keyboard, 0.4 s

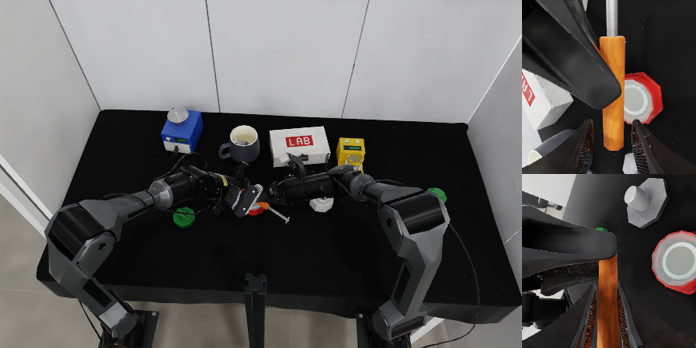R -1 856 538, -88 46 9, 45 80 38, 15. L -40 860 555, 45 80 40, -49 60 -64, 31. Camera 961, 0 81 58, 100 0 0

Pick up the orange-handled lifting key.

R> f1 w1 x15 L> a1 x23
